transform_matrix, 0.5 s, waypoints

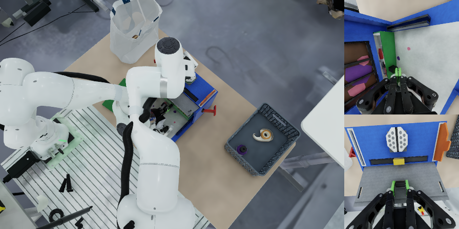R 543 12 256, 6 -1 -100, -2 -100 0, 27. L 511 15 38, 70 -2 -72, -72 2 -70, 0. Camera 255 -259 1183, 21 20 -96, 68 -73 0
right matrix: 0.998 -0.018 0.060 0.543 -0.018 -1.000 -0.006 0.012 0.061 0.004 -0.998 0.256; gripper: 0.027
left matrix: -0.027 -0.715 0.698 0.511 -1.000 0.018 -0.020 0.015 0.002 -0.699 -0.716 0.038; gripper: 0.000

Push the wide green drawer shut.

right gripper: 0.000
left matrix: -0.027 -0.717 0.696 0.552 -1.000 0.020 -0.019 0.012 0.000 -0.697 -0.717 0.038
